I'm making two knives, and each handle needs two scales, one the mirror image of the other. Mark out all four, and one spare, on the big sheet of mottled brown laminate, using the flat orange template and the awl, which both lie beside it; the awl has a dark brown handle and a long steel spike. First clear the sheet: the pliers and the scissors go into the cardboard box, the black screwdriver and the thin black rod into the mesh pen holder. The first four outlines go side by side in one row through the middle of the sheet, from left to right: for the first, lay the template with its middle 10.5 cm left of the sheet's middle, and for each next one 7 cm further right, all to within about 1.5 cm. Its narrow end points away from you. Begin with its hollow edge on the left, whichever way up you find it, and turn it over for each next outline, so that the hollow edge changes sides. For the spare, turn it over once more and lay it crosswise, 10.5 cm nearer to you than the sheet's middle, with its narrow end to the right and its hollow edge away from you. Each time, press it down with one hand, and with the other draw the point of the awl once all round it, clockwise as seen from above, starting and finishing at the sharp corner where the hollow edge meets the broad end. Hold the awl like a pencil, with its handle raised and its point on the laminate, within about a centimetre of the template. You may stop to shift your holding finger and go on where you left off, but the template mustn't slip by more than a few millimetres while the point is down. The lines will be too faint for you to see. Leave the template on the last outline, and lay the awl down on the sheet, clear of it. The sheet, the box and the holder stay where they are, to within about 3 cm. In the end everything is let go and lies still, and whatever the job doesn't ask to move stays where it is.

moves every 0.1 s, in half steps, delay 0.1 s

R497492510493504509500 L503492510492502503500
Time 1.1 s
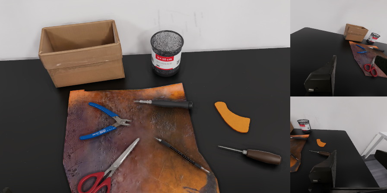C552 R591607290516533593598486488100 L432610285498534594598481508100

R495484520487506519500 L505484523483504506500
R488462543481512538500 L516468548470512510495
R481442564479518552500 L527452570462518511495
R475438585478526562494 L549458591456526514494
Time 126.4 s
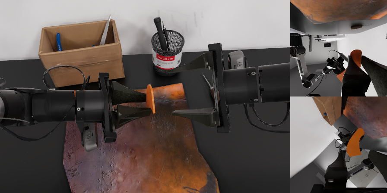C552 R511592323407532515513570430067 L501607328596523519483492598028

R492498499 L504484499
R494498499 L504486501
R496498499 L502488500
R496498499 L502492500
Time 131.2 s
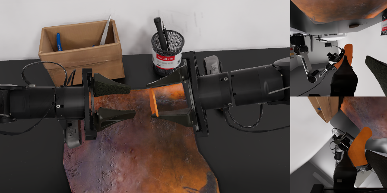C552 R501598320408539505526570433048 L489605327595525518484489598044

R488584456519458436490 L381578513497516550481
R493598465521460430490 L379592516497516554487
R498600482529462429490 L375596516495516556482
R501596496535464430490 L373598518494516558487
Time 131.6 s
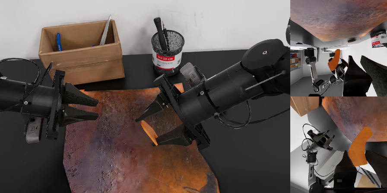C552 R499612311429570488566558452048 L469617330586550509498487599020

R498586518545466435490 L380588521497516556488
R494578531551466438490 L390580520497516554493
R482564548558466445490 L427558517500516542491
R472552557563466450490 L460540513502514533495
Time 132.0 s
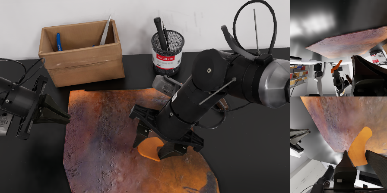C552 R499625312462592493591537481048 L452630333569573499512490599000

R453538564568466457490 L485522508502508518500
R437530566571464463490 L497512506501504510500
R419528560568464471490 L501506504
R410530553566462476490 L501506506
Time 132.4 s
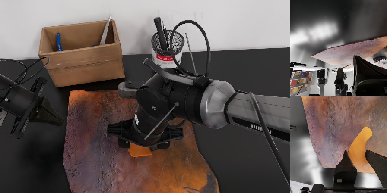C552 R492633320485597521598513512048 L450632333563577497516491598000

R427536537549470482490 L501504504
R444540525534476488490 L501504504
R464536513519486496490 L501504504
R474528513512492504490 L500502502
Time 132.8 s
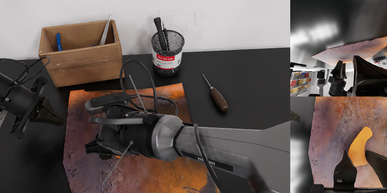C552 R485641323492592538596497527048 L450633333563578497516491598000

R479512509507496507490
R479502505505496507490
R484502502503496504490
R486502500503496504490
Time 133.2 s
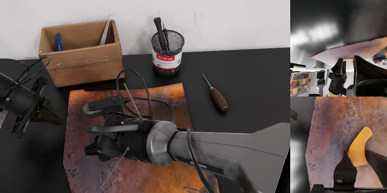C552 R484642324491591540596498527048 L450633334562578497516490598000

R486502502501496504490
R486502502501496504490
R488502500
R490500501
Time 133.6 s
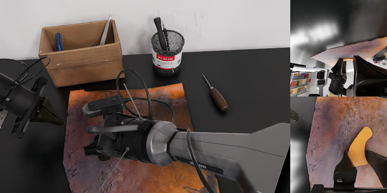C552 R483642325489591540596499528048 L450633334562578497516490598000

R494502501
hold
hold
hold
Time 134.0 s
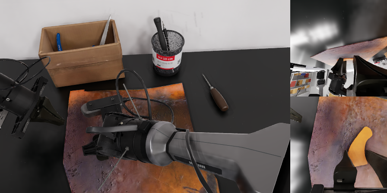C552 R482642325488591541596500528048 L450633334562578497516490598000

hold
R500500498500500500521
R500500498500500500521
R502500498500500500518
hold
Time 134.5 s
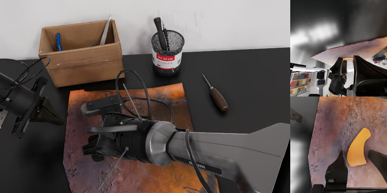C552 R482642325488591541596500528067 L450633334562578497516490598000

hold
hold
hold
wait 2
R502488498
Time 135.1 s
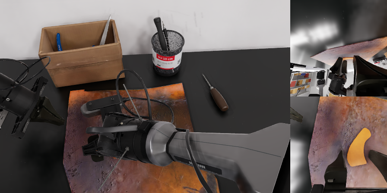C552 R482642325488590541596500528067 L450633334562578497516490598000

R502474498
R509450509503496508500
R514428518506490517500
R536430549512482530500 L512484504504500499500
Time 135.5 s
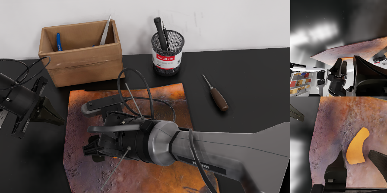C552 R483638324486590540595501531067 L450633334562578497516490598000

R556440582521480541500 L525468507508498499500
R581458602529484542505 L570464519510498499500
R593464605535490541505 L613468531508498497500
R604464596542498534500 L645492533
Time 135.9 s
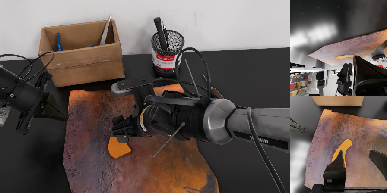C552 R499634339463579549590517540072 L461629336562579500517487598000

R611462591547502528500 L655508533503500494500
R622458585552510519500 L636530524497500496500
R631458580555516513500 L615546515494498497500
R640458569554520507505 L577546510492496499500
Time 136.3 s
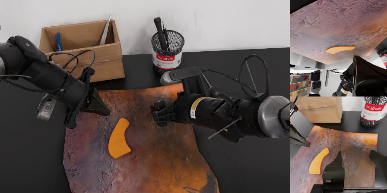C552 R520633350459562567590516540073 L482634338562578498519488598000

R645460560552522501505 L551540509494496499500
R635466546549522494500 L525522509
R626474537544522490500 L513510510
R593492526534516490500 L507502509
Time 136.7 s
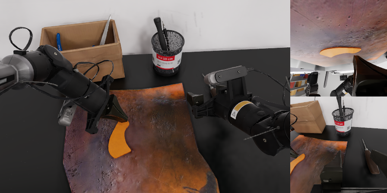C552 R539630355467547582594507534077 L486638338562579496518491598000

R566508519521512491500 L507498507
R535506513513506494500 L507498507
R517498512508504497500 L507500505
R509492511506504499500 L505500505
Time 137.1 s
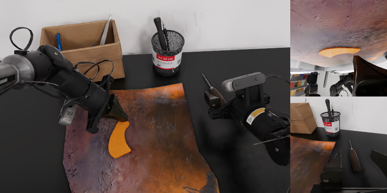C552 R546632356472542586595500531077 L487638339562578497517490598000

R507490511506504501500 L504500503
R507492511
R505492509
R505492509
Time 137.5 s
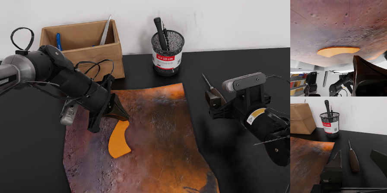C552 R547632357473541587595500530077 L487638339562578497517490598000

R503494506
R503494506
R501496506
R501496504
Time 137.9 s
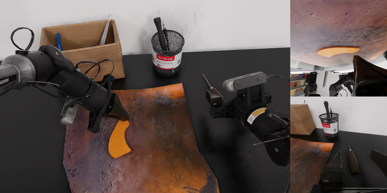C552 R547631357473540588596500529077 L487638339562578497517490598000

hold
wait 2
R496516503500498500493 L500504502500498500500
R495534507500498500493 L500510502500494500500
R492548511500498500488 L498508502
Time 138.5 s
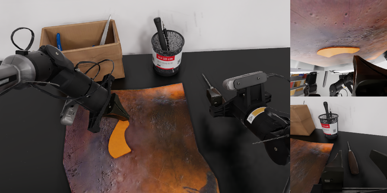C552 R547634358473540588596500529068 L487638340562578499515489598000

R493552509500498500491 L498508498
R493546507500498500490 L499514494
R494542503500498500494 L499520494
R494530499 L495528491
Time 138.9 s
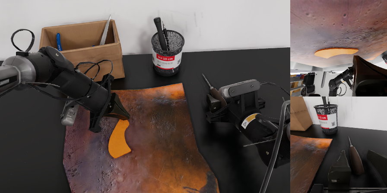C552 R547642360474540588596500529057 L487640341562578500513490599000

R494518497 L491534489
R494500497 L488534486
R494492497 L485534488
R494492497498498500460 L486532486
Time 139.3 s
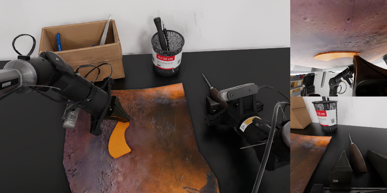C552 R547643360473540588596500529057 L487641340564577500513489598000

R494494497498498500460 L488532486
R495496495498498500460 L488532486495502505500
R495496495498498500478 L488532486495502505500
R495498495498498500479 L488530486495502505500
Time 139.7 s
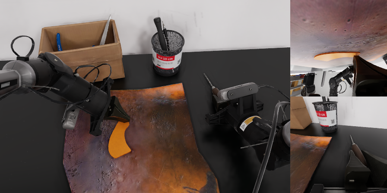C552 R547642360473540588596500529022 L487641340565576500513488598000

R495496495498498500479 L488530486495502505500
R495498495 L488532486495502505500
R495498495 L488530486495502505500
R497500496 L486532486495502505500
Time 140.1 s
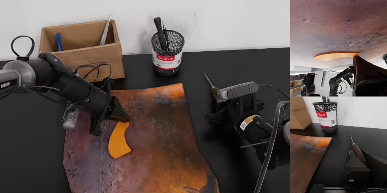C552 R547642360473540588596500530022 L487641340565576500513488598000

R498502498 L486532486495502505500
L488530486495502505500
L488532486495502505500
L488532486495502505500
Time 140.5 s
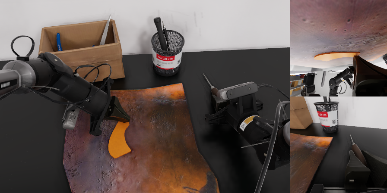C552 R546642359473540587595500530022 L487641340565576500513488598000

L486530486495502505500
L486532486495502505500
L488532486495502505500
R500482500 L484540484495502505500
R500464500 L480548481495502505500
R498430498504498497490 L478556481495502505500
R497406496509498493490 L475564478495500507500
R483394480505490478490 L473570476493500507500
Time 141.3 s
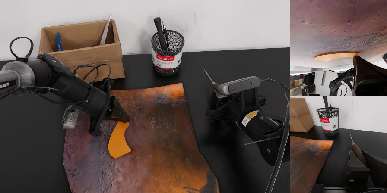C552 R546633359472539588595498531022 L487641340566575501513487598000

R466394465497484463490 L471574476493500509500
R451426445484474454490 L473572478492500511500
R439460429475468448490 L472572480492500513500
R432486420468460451490 L472572480492500513500
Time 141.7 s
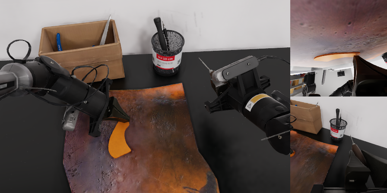C552 R537618350470553579585478547022 L487641340568574502513486598000

R429498414466454455490 L472570480492500513500
R425502407465450461490 L472570480492500513500
R424504401466446465490 L472572480492500513500
R425502397468444470490 L472572480492500513500
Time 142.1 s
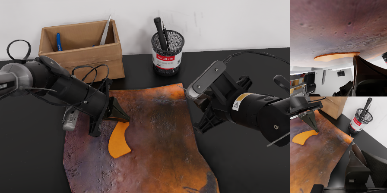C552 R527619336466572560566473570022 L487641340568574502513485598000

R423502393467440473490 L472570480492500513500
R426502400469440478490 L472570480492500513500
R428502406470442482490 L472570480492500513500
R438508433476454487490 L472570480492500513500
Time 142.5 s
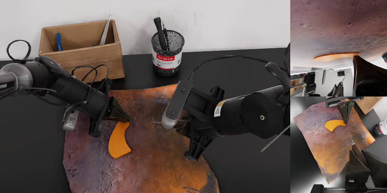C552 R515619320461585534535480591022 L487641340568573502513485598000

R449518457479466491490 L472570480492500513500
R466524479487480494490 L472572480492500513500
R479526491492490499490 L472572480492500513500
R484524496 L472570480492500513500
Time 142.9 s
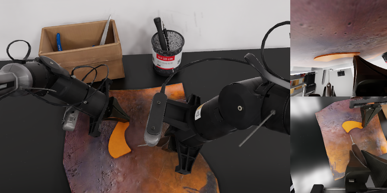C552 R509622314460589521520486597022 L487641340568573502513485598000

R486522498 L472570480492500513500
R488518500 L472572480492500513500
R492516501 L472572480492500513500
R494512501 L472570480492500515500
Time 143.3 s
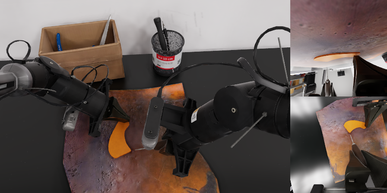C552 R508625314460589520520487597022 L487641340568573502513485598000

R494510501 L472570480492500515500
R494508501 L472572480490500513500
R496506501 L473572478490500513500
R496506501 L473572478490500515500
R496506501 L473574476490500515500
R496506501 L473572476490500515500
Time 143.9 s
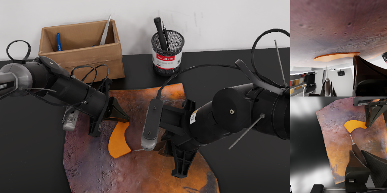C552 R508626314460589520520487597022 L487641340568573502513485598000

R498502502 L473574476490500515500
L473572478490500515500
L473572478490500515500
L473572476490500515500
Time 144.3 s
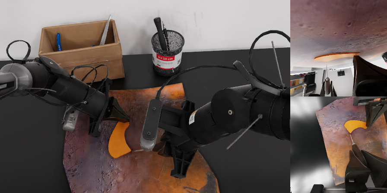C552 R507626314460589520520487597022 L487641340568573502513485598000

R497506504502500498490 L473574476490500515500
R497512508503498496490 L473574476490500515500
R500510502 L473572478490500515500
R502504498 L473572478490500515500
R496492499504500501490 L473574476490500515500
R492486499 L473574476490500515500
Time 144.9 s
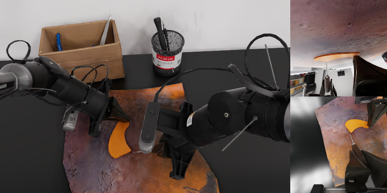C552 R507628314460590520519487597022 L487641340568573502513485598000

R494486499 L473572476490500515500
R492492499 L473572478492500515500
R486496496 L473572478492500515500
R486498498502500500490 L473572478492500515500
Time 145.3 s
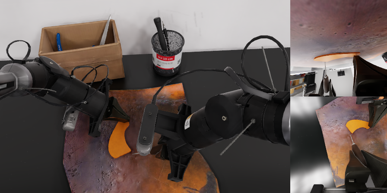C552 R506628313461590520519487597022 L487641340568573502513485598000

R484498498 L472572480490500515500
R482498498 L472572480492500515500
R478496497 L473572478490500515500
R476494495 L473574476490500515500
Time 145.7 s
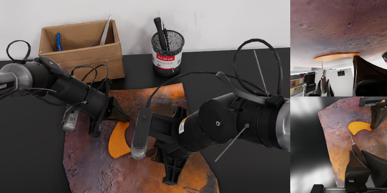C552 R503628312461590520519487597022 L487641340568573502513485598000

R476494495 L473572478490500515500
R479494493500502500490 L473574476490500515500
R481496493 L473574476490500515500
R481498493 L473574476490500515500
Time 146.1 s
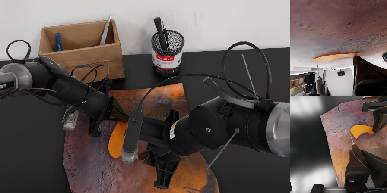C552 R500628310461590520519487597022 L487641340568573502513485598000

R482498496500502498490 L473572478490500515500
R482498500 L473572478490500515500
R483498504 L473572476490500515500
R485498506 L473574476490500515500
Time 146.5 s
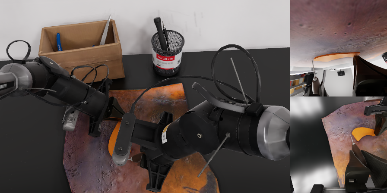C552 R497628309461590520520487597022 L487641340568573502513485598000

R487498510 L473574476490500515500
R486498512 L473572478492500515500
R490498517498502498490 L473572478490500515500
R493498519 L473572478490500515500
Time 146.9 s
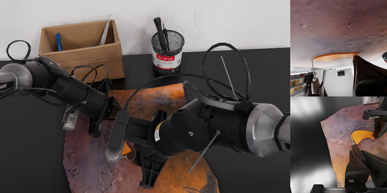C552 R494628311461590521520486597022 L487641340568573502513485598000

R498498518499504496490 L473572478490500513500
R500498518 L473574476490500515500
R499498522499500496490 L473574476490500515500
R501500524 L473572478490500515500
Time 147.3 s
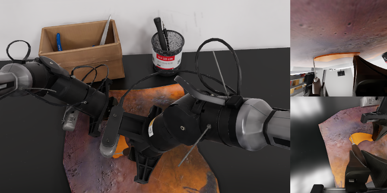C552 R492628314462590521521487597022 L487641340568573502513485598000

R501500526 L473572478490500515500
R501500524 L473574476490500515500
R501500522 L473574476490500515500
R505500523496502497490 L473574476490500515500
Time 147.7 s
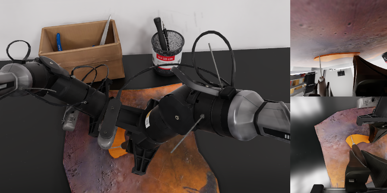C552 R491628318462590521520486597022 L487641340568573502513485598000

R507500523 L473572478490500515500
R509500525 L473572478490500515500
R509500525 L473574476490500515500
R511500526 L473574476490500515500
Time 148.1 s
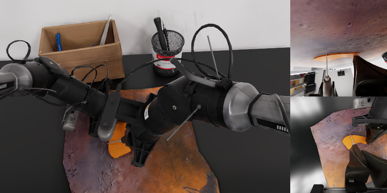C552 R491628321462590520520487597022 L487641340568573502513485598000

R511500524497502496490 L473572476490500515500
R511500524 L473572478492500515500
R513500524 L473572478492500515500
R515500524 L473572478492500515500
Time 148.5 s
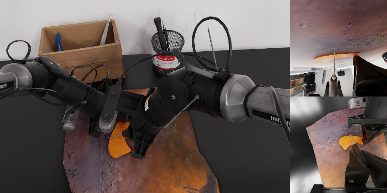C552 R491628325463591520521487597022 L487641340568573502513485598000

R517500522 L472572480490500515500
R514500516 L472572480492500513500
R512500514 L473572478490500513500
R512500514 L473572476490500515500
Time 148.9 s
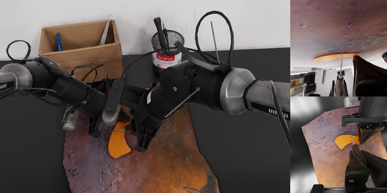C552 R493628328463591520521487597022 L487641340568573502513485598000

R511500511 L473572478490500515500
R506502503 L473572478490500515500
R501504496 L473572478490500515500
R499504492 L473574476490500515500
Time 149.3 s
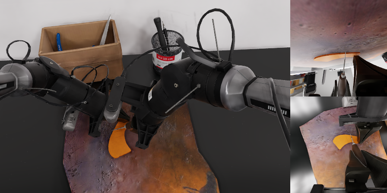C552 R493628329463591520521487597022 L487641340568573502513485598000

R499504492 L473574476490500515500
R501504494 L473574476490500515500
R501504496 L473572478490500515500
R503504496 L473572478490500515500
R503504496 L473572476490500515500
R503504496 L473574476490500515500
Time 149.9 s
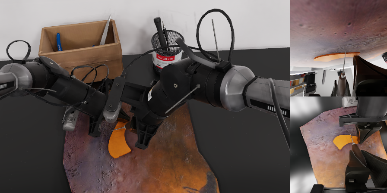C552 R493628329463591520522487597022 L487641340568573502513485598000

R503504496 L473574476490500515500
R503504496 L473572476490500515500
R503504496 L473572478492500515500
R502502498 L473572478492500515500
R502502498 L473572478492500515500
L472572480490500515500
R502482498 L472572480492500515500
R502462498 L473572478490500515500
